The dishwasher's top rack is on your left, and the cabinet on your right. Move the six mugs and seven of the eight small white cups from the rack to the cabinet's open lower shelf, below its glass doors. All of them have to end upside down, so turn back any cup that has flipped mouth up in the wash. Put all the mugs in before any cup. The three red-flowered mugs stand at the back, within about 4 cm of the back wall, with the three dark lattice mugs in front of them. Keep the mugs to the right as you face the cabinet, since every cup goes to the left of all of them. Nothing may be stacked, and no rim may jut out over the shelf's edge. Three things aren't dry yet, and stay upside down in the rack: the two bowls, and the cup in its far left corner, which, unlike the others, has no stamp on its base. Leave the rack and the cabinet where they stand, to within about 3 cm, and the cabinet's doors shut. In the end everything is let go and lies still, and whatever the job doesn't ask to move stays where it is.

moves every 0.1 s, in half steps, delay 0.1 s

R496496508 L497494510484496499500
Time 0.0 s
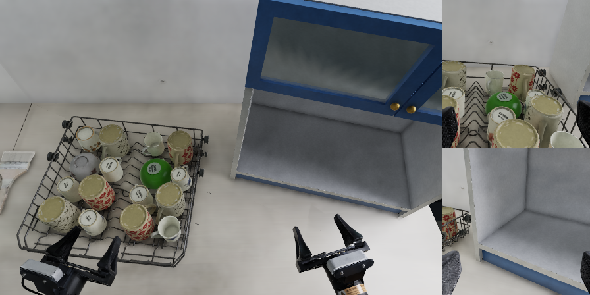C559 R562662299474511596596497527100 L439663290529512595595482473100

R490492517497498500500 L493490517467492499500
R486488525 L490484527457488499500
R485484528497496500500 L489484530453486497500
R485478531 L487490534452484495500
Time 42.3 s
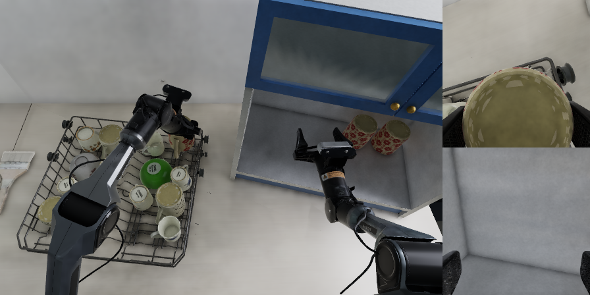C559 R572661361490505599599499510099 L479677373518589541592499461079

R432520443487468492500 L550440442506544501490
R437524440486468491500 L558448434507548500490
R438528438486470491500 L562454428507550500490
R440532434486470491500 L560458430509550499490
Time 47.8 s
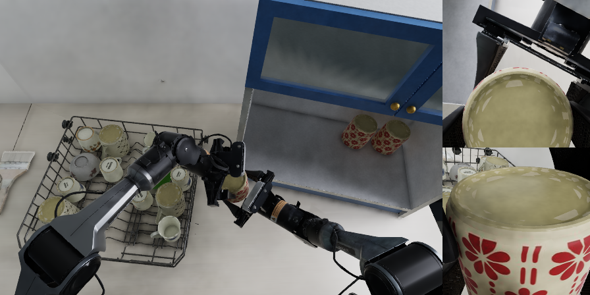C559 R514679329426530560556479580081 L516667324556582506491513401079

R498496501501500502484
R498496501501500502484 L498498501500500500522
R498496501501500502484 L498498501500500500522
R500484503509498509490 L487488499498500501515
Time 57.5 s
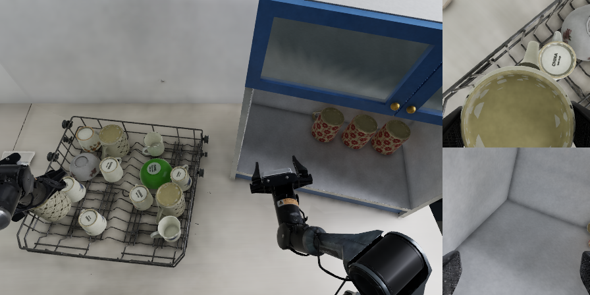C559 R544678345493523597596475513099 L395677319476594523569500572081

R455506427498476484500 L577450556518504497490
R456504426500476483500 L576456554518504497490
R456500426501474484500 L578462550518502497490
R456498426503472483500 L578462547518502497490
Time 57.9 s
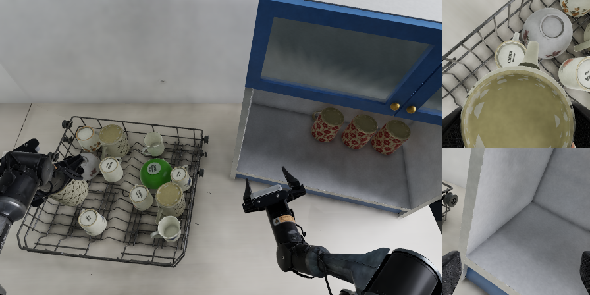C559 R536677333481523595591467526099 L408673327479593530571494570081

R453494431504472485500 L582462545516502496490
R448490434506470488500 L582462542518504494490
R444486439507470490500 L584462538518504494490
R442482443507470493500 L586462534518504494490
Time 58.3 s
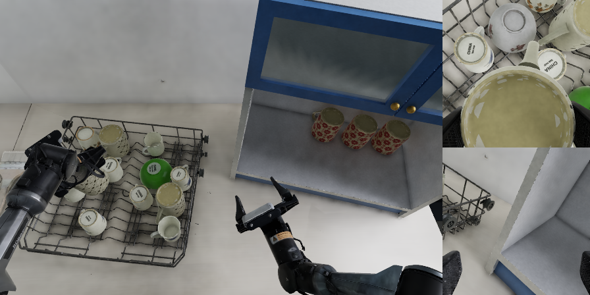C559 R527673322466520592583461539099 L421671332482592536572488568081

R440482444508470494500 L588462533518504494490
R439484446508468494500 L589462532519504492490
R440490454508472494500 L590460526519504492490
R440490464508474494500 L591460523519504492490
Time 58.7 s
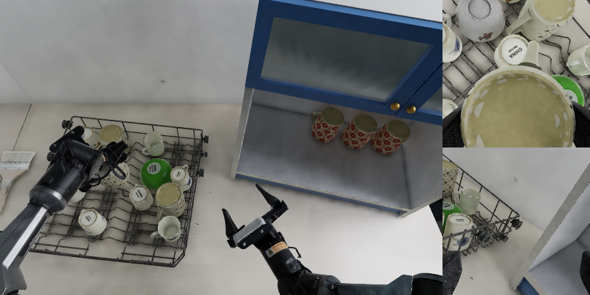C559 R517669314452516586576458550099 L435669335486590540573482566081

R448494486505482494500 L594460521519506492490
R455498506502488496500 L594460518519506489490
R469506508499494496500 L594460514518506487490
R482514503498496494500 L594458511518504487490
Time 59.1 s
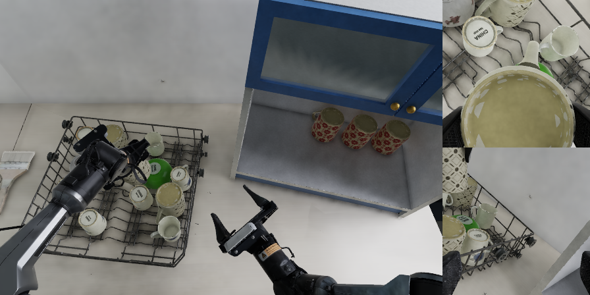C559 R510666313446512583572456554099 L449668337491589545573476564081

R490518500496498495500 L596458507518504487490
R493518500496498495500 L597458504518506487490
R494516499496498495500 L595458498517506486490
R494512499 L595458495517506486490
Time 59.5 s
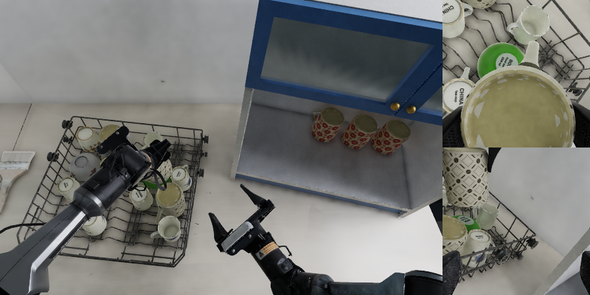C559 R510667313445513583571455554099 L465666335497587549573469561081

R496510501 L595460491516506484490
R497508500 L595464488514506485490
R497506500 L592466483513506483490
L592468481511506485490
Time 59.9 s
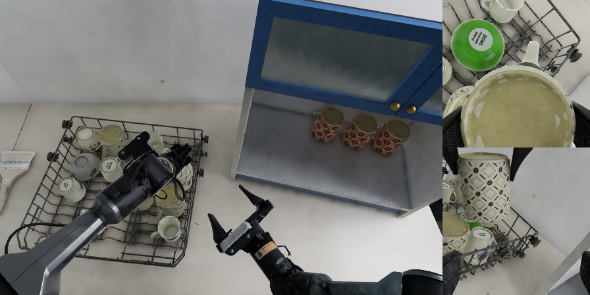C559 R509668313445515582570455555099 L477665332502586551573464559081

L565466488511504487490
L558466488511504487490
L555466487511504487490
L555466487509502489490
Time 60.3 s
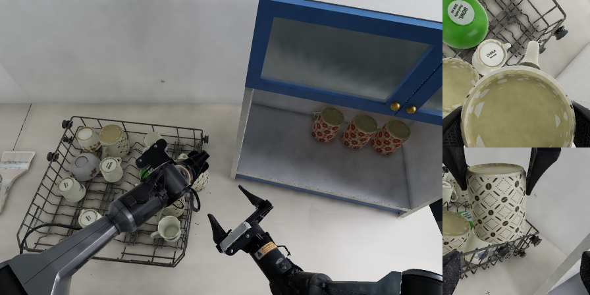C559 R509669313445515582570455555099 L486666329506586551572461558081

L544466493510504490490
L539466492510504490490
L533466494509502491490
L533466494509502491490
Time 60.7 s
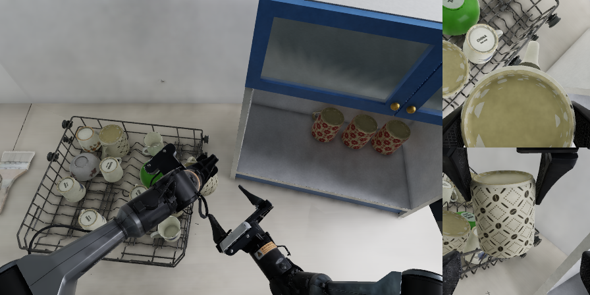C559 R509669313445515582570455555099 L491666327508585551571459557081

L533468494510504493490
L528468495510504493490
L526468496510502493490
L526466496509502491490
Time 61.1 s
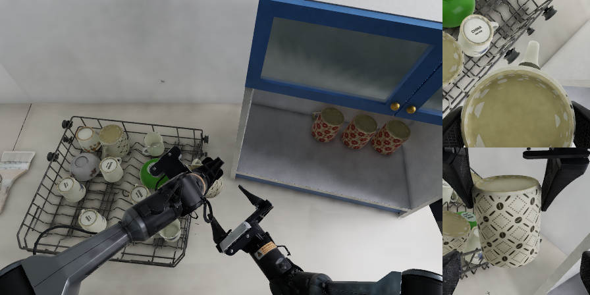C559 R509669313445515582570455555099 L494666325509585552571458556081

L526466496509502491490
L522466499509502491490
L517466503508502494490
L514466505508502494490
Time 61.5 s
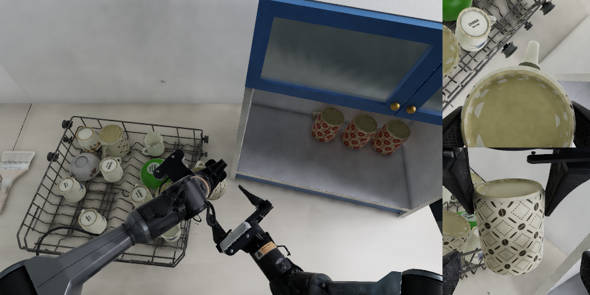C559 R509669313445515582570455555099 L496666324510585552571457557081

L512466503508502494490
L510466503508504494490
L510466503508502494490
L510470503506502495490
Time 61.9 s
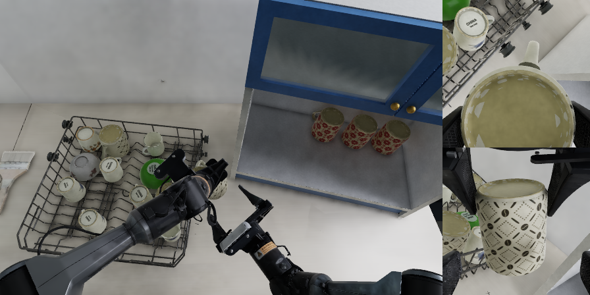C559 R509669313445515582570455555099 L497665324511585552570456556081

L506476501506502495490
L503484500
L500492500
hold
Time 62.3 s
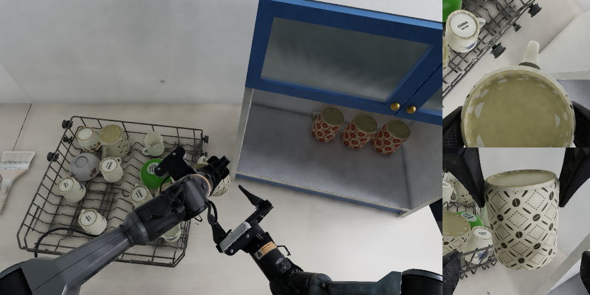C559 R509669313445515582570455555099 L498662325513583555570453554081

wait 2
R488502524502510496500
R474504546505518489500
R466506562505520486500
R466508569507520485500
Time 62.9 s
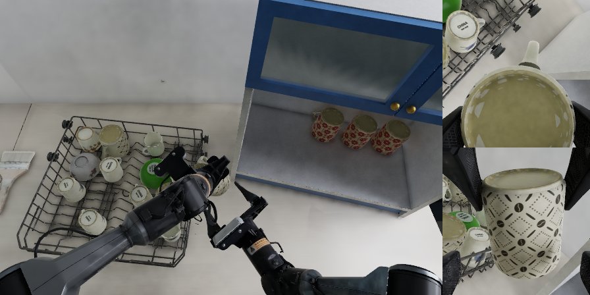C559 R505669318451516586572452550099 L498662325513583555570453554081

R472510567505512489500
R477510564503506493500
R486508545
R487506527
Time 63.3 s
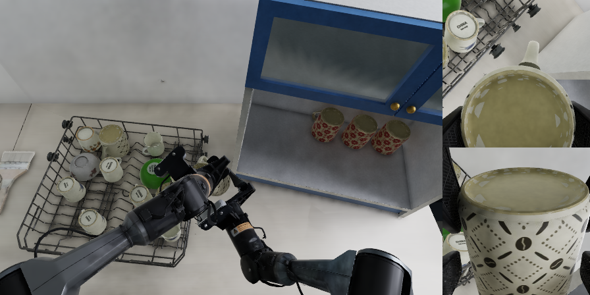C559 R500671329457516589573448545099 L498662325513583555570453554081

R494502512
R497502507
hold
hold
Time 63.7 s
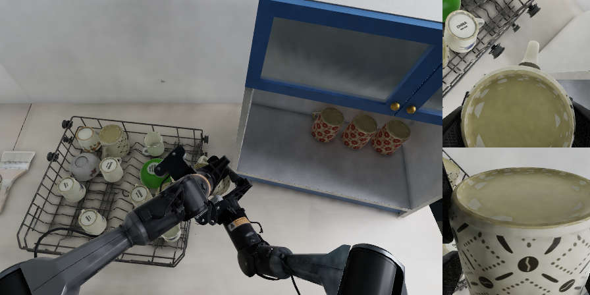C559 R500671330457516589572447545099 L498662325513583555570453554081

hold
hold
R500500503500500500465
R498500501500500500465
R498500501500500500479
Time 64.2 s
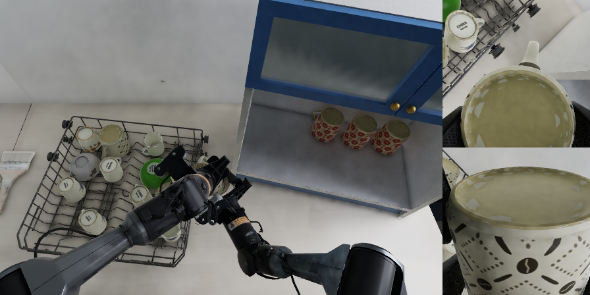C559 R500671330457516589572447545081 L498662325513583555570453554081

R498500501500500500484
R498500501500500500484 L500500500500500500520
R498500501500500500484 L499498498500500500520
R511488505510502507490 L496488488498500501515
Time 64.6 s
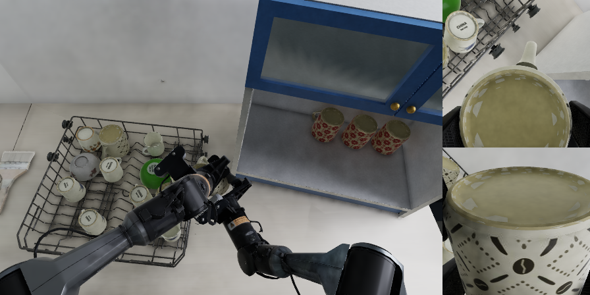C559 R499674330457519588571448547081 L498661325514582555570452553098

R526462509523504515490 L491484477495498504500
R543482506518504512490 L477476489496502508500
R554508500511504505490 L462474505495502514500
R562526497502506499490 L451494531492506520500
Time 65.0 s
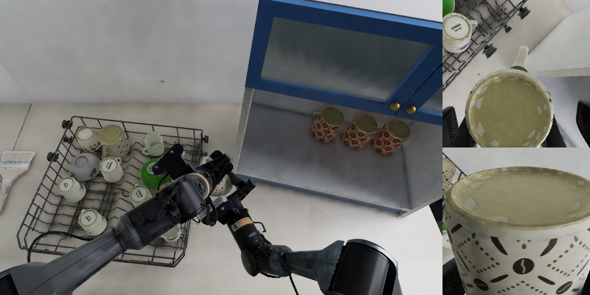C559 R504675331457514589573447544081 L497654324516581557571450551099

R565534495498506497490 L440512550492508523500
R570530494496508498490 L437532560489508525500
R571526493496508498490 L437548560487508527500
R575518495497510500490 L438556554484510526500
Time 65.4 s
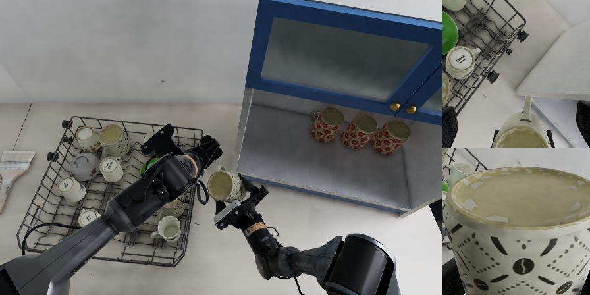C559 R515684329461523589572447545081 L489653334511581557577457547099

R579514497496512501490 L436556551483510524500
R581494510499516506490 L435554550482510523500
R580474522501520512490 L433552548482510520500
R576458534506524518490 L431552545482512520500
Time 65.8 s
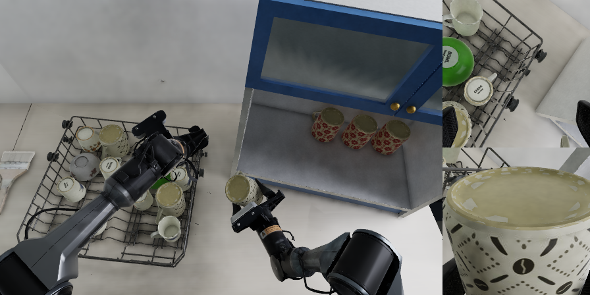C559 R530688331470529591576449541081 L478658345504585553584468544099

R574452541508524521490 L429552541481512518500
R575452542510526520490 L426548538483512517500
R573452543511526522490 L425546537482510516500
R575454542512526521490 L424544535483510514500
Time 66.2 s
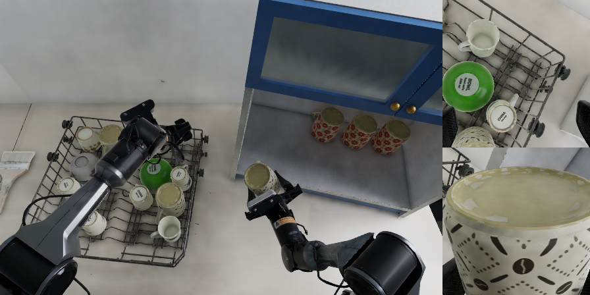C559 R541685337481527594584455530081 L468662352501587550589476540099

R573452543512526521490 L423544533483512514500
R576454541514526519490 L422544529482512513500
R577456538513526518490 L421542527484512512500
R581462533514526517490 L419540524484512512500
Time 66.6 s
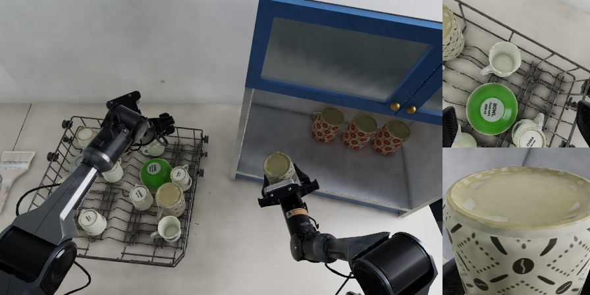C559 R554683343493525596591463516081 L455665359498588547592483535099

R583464529513526515490 L419540521483512510500
R585466525513526515490 L418540520484512509500
R585468522515526514490 L417540515483512507500
R586472520515526514490 L418540512483512507500
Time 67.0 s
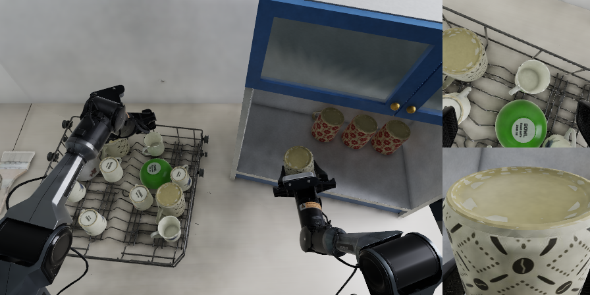C559 R568682347506524597595469502081 L442667364496589545595490529099

R586474517514526512490 L419540511483512507500
R588472513515524511490 L421544510483512507500
R589470510515524511490 L421548510484512504500
R588472506515524511490 L435558510482510503500
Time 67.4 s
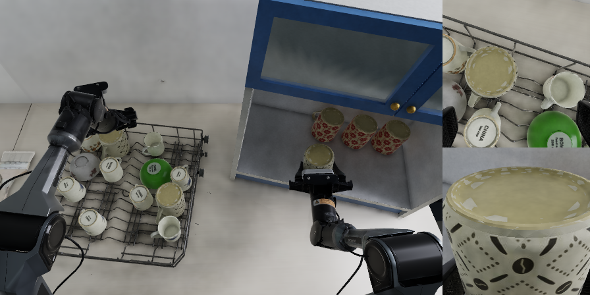C559 R583682348519524595596476487081 L428670368494590542597496524099

R587472504516524508490 L449566512483508500500
R586474500516524508490 L473566510483506500500
R586472497516524508490 L491564509483504497500
R587470494517524507490 L501548502488502497500
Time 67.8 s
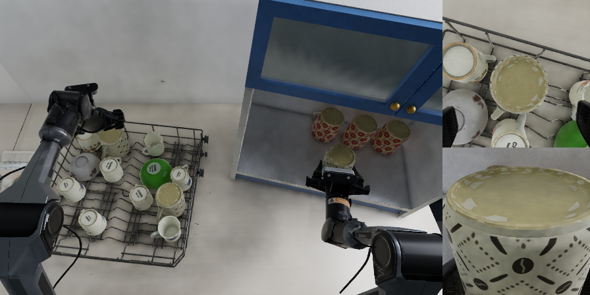C559 R597683347530525592595483473081 L421677372493592539598499521099

R589470493517524507490 L504536495489500495500
R588474489516524506490 L503526490489500495500
R587472487518524504490 L503524490490500497500
R587474484518524504490 L503524490490500497500
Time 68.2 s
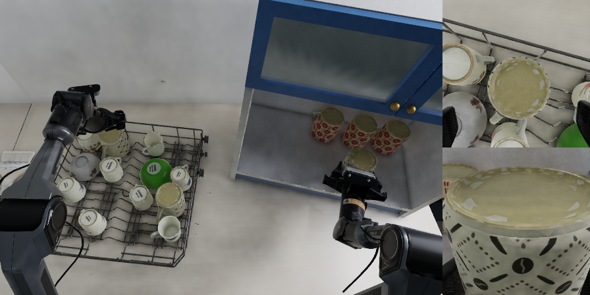C559 R611683345542525587591489460081 L421678373493592538598499520099

R586472482520524503490 L502524489489500495500
R586472482518522502490 L502522489490500497500
R586472482520522500490 L503514490493500497500
R586472492520520498490 L499506496
